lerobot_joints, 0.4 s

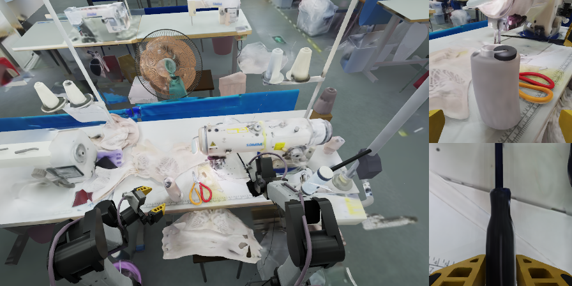R joints 1 96 50 -14 0 -16, 381 -222 45, 49 2 -87, 26 -96 13, 21. L joints 20 104 22 60 70 19, 335 190 99, 63 -77 -13, -77 -63 3, 89. Camera -52 -22 871, 64 -4 -77, -8 -100 -2
{"right_j1.pos": 0.8, "right_j2.pos": 96.1, "right_j3.pos": 50.1, "right_j4.pos": -14.5, "right_j5.pos": -0.2, "right_j6.pos": -16.4, "right_grip.pos": 22, "left_j1.pos": 20.2, "left_j2.pos": 104.4, "left_j3.pos": 22.1, "left_j4.pos": 60.4, "left_j5.pos": 70.1, "left_j6.pos": 19.0, "left_grip.pos": 95}

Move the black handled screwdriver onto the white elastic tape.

{"right_j1.pos": 13.7, "right_j2.pos": 96.8, "right_j3.pos": 48.5, "right_j4.pos": -13.5, "right_j5.pos": 4.6, "right_j6.pos": 7.3, "right_grip.pos": 4, "left_j1.pos": 20.2, "left_j2.pos": 104.4, "left_j3.pos": 22.1, "left_j4.pos": 60.4, "left_j5.pos": 70.1, "left_j6.pos": 19.0, "left_grip.pos": 95}
